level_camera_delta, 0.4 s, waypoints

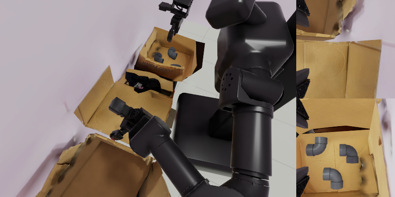R 158 749 918, -13 99 -1, 47 7 88, 75. L -151 740 304, -60 76 24, 37 0 93, 80. Camera 1031, 0 86 52, 100 0 0

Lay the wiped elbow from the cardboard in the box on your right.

done
